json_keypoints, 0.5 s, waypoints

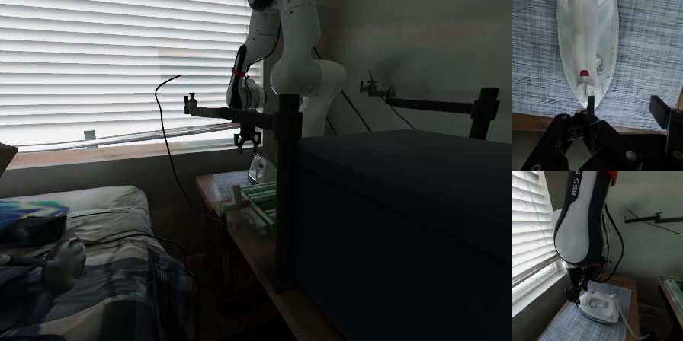R 471 10 149, -1 0 -100, 0 100 0, 69. Camera -696 491 468, 87 -39 -31, -41 -91 0
{"arm": {"points": [472.2, 9.9, 269.0, 471.4, -34.5, 148.9, 471.4, 54.8, 149.1]}}

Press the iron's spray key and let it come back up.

{"arm": {"points": [472.2, 11.0, 250.6, 471.8, -33.6, 130.5, 471.1, 56.2, 130.7]}}
